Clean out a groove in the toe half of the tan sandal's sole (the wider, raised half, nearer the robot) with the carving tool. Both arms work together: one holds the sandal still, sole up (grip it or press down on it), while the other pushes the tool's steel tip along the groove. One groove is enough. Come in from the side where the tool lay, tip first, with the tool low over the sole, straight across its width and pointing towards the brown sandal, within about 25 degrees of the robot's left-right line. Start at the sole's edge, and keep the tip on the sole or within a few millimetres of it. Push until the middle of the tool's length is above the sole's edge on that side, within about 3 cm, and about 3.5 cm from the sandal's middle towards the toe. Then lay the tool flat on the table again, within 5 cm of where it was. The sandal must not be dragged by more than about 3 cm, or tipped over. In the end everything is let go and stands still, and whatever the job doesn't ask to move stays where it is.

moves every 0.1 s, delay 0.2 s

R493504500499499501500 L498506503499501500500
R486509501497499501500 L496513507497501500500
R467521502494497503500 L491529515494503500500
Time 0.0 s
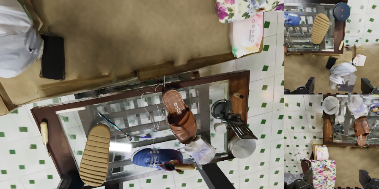C608 R618516165490588546402500478087 L443515128491588547402500482088

R451532503491495505500 L487545523490505500500
R431544504487493507500 L481562532487507500500
R415554504484492509500 L477576539484508499500
R404560504482491510500 L474585543482509499494
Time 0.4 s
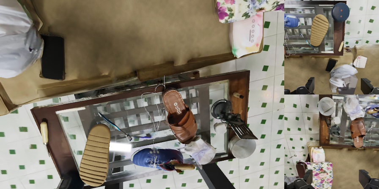C608 R610521166486590541403496476087 L441523132492590542401499485088

R398564504481490510500 L472590546481509499494
R395566503480490510500 L471593547480510499488
R393567503480489510500 L471595547480510499488
R392567503480489511500 L470594548480510499485
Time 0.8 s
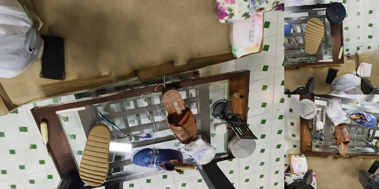C608 R587535167476594526406484470087 L435543142496596528400497493085

R392568503480489511500 L470594548480510499489
R392568502480490511500 L471595547480510500485
R392567503480490511500 L472596546481510500488
R393567503481490510500 L473598543482509500485
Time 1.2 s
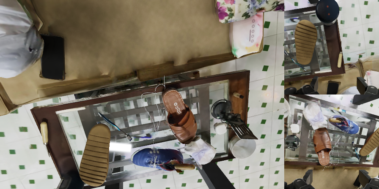C608 R561552168466594507411470465087 L428566154498599512400498502073

R393568503481490510500 L474599541483508500488
R395570502482490510500 L478602534486507500485
R396572501482491509500 L482604528488506500489
R399576499484492509500 L488600519492504500485
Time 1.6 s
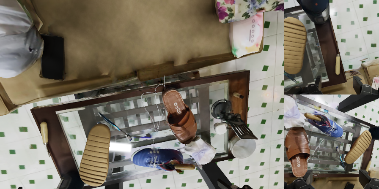C608 R536568169458590489417457464087 L421589164499600497400499509061

R402579498486493508500 L492595511495502500488
R408586494489494506500 L495578506497501500491
R414591492492496504500 L497562501498500500494
R424589490495497503500 L498541499
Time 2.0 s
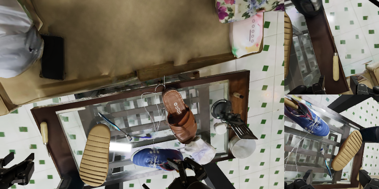C608 R512586168453584474423447465087 L419612169498600491401500513050

R433586489497498501500 L499525499
R448571490 L499514499
R460556491 L499507499
R474537494 L499503499
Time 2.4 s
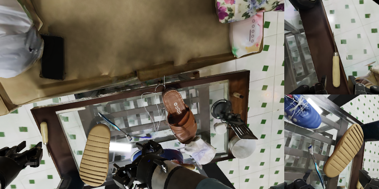C608 R494607166452582470425444465087 L418622169499599490401500513046

R484522496
R491512498
R495506499 L500498500
R498502500 L500498500
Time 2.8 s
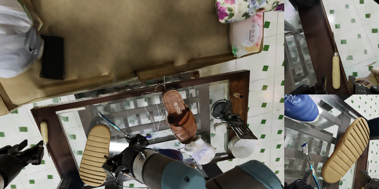C608 R488616165452582469425444465087 L418623169499599489401500513046

L501498500
R501498500 L501498500
R502498500 L501498501
R502498500
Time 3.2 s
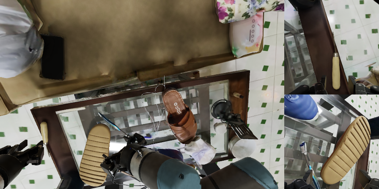C608 R487617164452582469425444465087 L418623169499599489401500512046

R502498500
R501498500
hold
hold
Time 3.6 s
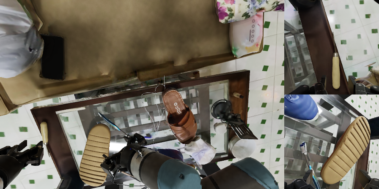C608 R487616164452582469425444465087 L418623169498599489401500512046

hold
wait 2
R494503498500500500471 L499506500
R488506496500500500471 L499513500
R475513490500500500460 L499525499500500500492
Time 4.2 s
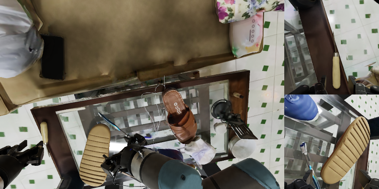C608 R487616164452582469425444465087 L418623169498599489401500513046

R463519486500500500460 L499536497500499500492
R457523484500500500460 L499544495500499500492
R455526483500500500460 L499548494
R462528486500500500460 L498544494
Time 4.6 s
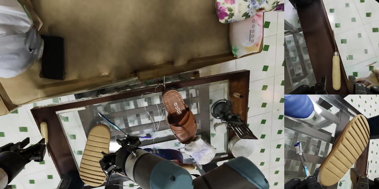C608 R481619162452582469425444465052 L418629169498599490401500512043

R469529489500500500460 L498539494
R479524493500500500460 L498530495
R487519496500500500473 L499523496
R493514498500500500485 L499515496500500500486
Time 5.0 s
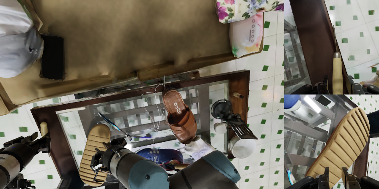C608 R472626159452582469425444465015 L418639169498599490401500512038

R496510499500500500491 L499510497500500500486
R498508499 L499506497500500500472
R499507500 L499504498499500500472
R499505500 L499502498499500500479
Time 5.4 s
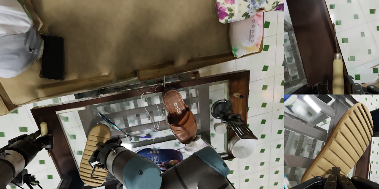C608 R471629158452582469425444465001 L418642168498600490401499512032

R499504500 L499502498499500500486
R499502500 L499501498500500500490
L499501498500500500490
L499501498500500500490
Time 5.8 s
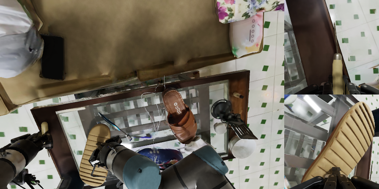C608 R471629158452582469425444465001 L418642168498599490401500512021

hold
hold
hold
hold
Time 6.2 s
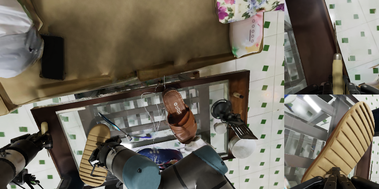C608 R470629158452582470425444465001 L418642168498600490401500512021

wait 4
R500502499 L500494499
R500502499 L500487501
R500502499 L498467501499498500490
R501502499 L495448503500497500490
R501502499 L494436497501484500490
R501502499 L493431488502472501490
R501502499 L495443478503459502490
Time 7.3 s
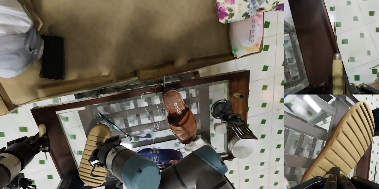C608 R470629158452582470425444465000 L417635168499599489400500510021

R501502499 L496456470504449502490
R501502499 L498472464504443503490
R501502499 L500483462504440503490
R501502499 L501490461504438503490
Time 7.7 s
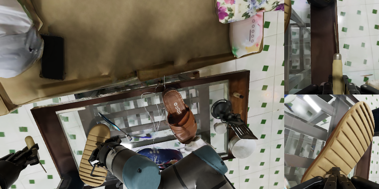C608 R470629158452582470425444465000 L416622162500600491403498475021

R501502499 L501494460504438502490
R501502499 L501497459504438502490
R501502499 L501498459504438502490
R501502499 L502499461503440502490
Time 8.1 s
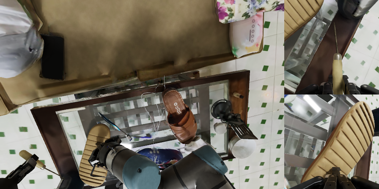C608 R470629158452582470425444465000 L416620153502600495428497430021

R501502499 L502499462503442502490
R501502499 L506502468503450502490
R501502499 L509504473503457502490
R501502499 L514508482502469502490
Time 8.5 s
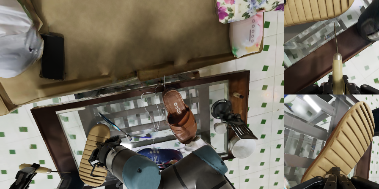C608 R470629158452582470425444465000 L417620143502600498470498405021

R501502499 L518510489502479501490
R501502499 L516508494501487501490
R501502499 L511506497501493500490
R501502499 L507503499501496500490
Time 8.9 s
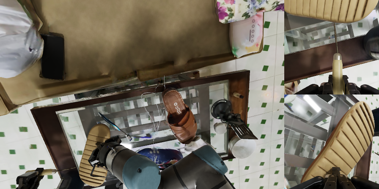C608 R470629158452582470425444465000 L420622139501600500495500400021

R501502499 L504501500
R501502499 L502500501
R501502499 L502499501
R501502499
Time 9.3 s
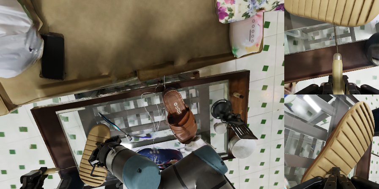C608 R470629158452582470425444465000 L421623138501600500498500400021

R501502499
R501502499
R501502499
R501502499
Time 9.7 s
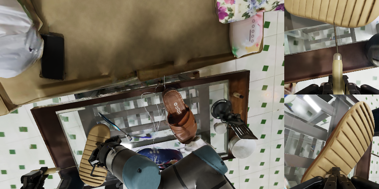C608 R470629158452582470425444465000 L422623139501600500498500400021

R501502499
R501502499
R501502499
R501502499 L500503501
R501502499 L502505502
R501502499 L502505502
R501502499 L502506502
R501502499 L505505500
R501502499 L507504499
R501502499 L511503497
R501502499 L514501496
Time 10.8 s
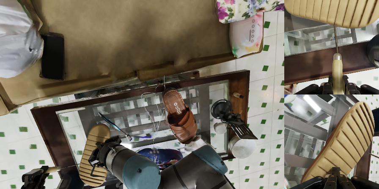C608 R470629158452582470425444465000 L423624139501600501498501400021

R501502499 L517499495
R501502499 L520497495
R501502499 L522497494
R501502499 L523497494
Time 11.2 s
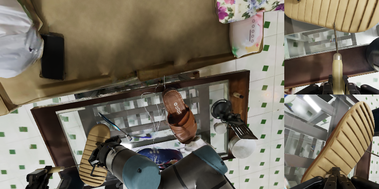C608 R470629158452582470425444465000 L426624138501600500498500400021

R501502499 L523497494
R501502499 L523497494
R501502499 L523498494
R501502499 L523498494
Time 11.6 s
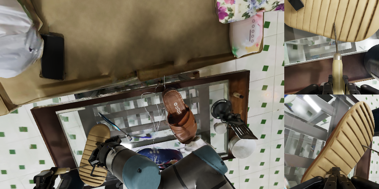C608 R470629158452582470425444465000 L432623137501600500498500400021

R501502499 L523499494
R501502499 L523500494
R501502499 L521500494
R501502499 L519500494
